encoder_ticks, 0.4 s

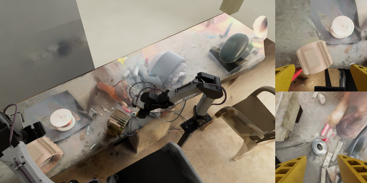R joints 52 92 43 -2 5 2, 246 -100 60, 45 45 -77, 74 -67 4, 52. L joints 13 76 97 -83 5 11, 273 450 313, 47 2 -88, 2 -100 -1, 94. Camera -194 189 1037, 48 -31 -82, -52 -85 2
2645,3092,2540,2021,2104,2068,52,2198,2912,3148,1104,2109,2176,94

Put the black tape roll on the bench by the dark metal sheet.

2625,3113,2545,2042,2050,2011,52,2198,2912,3148,1104,2109,2176,94
